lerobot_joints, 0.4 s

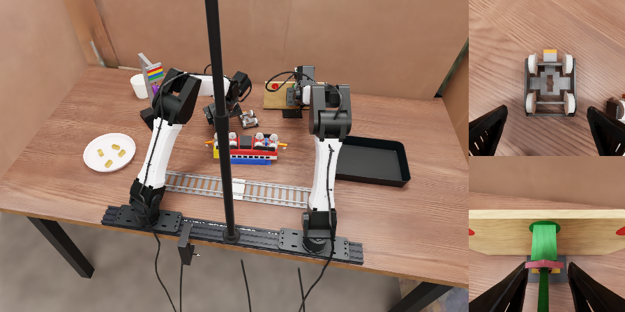R joints 9 122 86 -6 1 1, 575 -163 99, 75 11 -65, 14 -99 0, 41. L joints -25 127 95 -43 -26 -56, 468 122 46, 39 29 -87, 58 -81 -1, 84. Camera -472 -96 919, 65 11 -75, 17 -99 0
{"right_j1.pos": 9.0, "right_j2.pos": 122.2, "right_j3.pos": 85.5, "right_j4.pos": -6.4, "right_j5.pos": 0.7, "right_j6.pos": 0.9, "right_grip.pos": 45, "left_j1.pos": -25.3, "left_j2.pos": 126.9, "left_j3.pos": 95.0, "left_j4.pos": -42.6, "left_j5.pos": -25.6, "left_j6.pos": -56.2, "left_grip.pos": 94}

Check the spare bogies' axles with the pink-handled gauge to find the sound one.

{"right_j1.pos": 9.0, "right_j2.pos": 122.2, "right_j3.pos": 85.5, "right_j4.pos": -6.4, "right_j5.pos": 0.8, "right_j6.pos": 0.9, "right_grip.pos": 45, "left_j1.pos": -26.6, "left_j2.pos": 122.8, "left_j3.pos": 96.9, "left_j4.pos": -46.8, "left_j5.pos": -26.1, "left_j6.pos": -57.8, "left_grip.pos": 94}
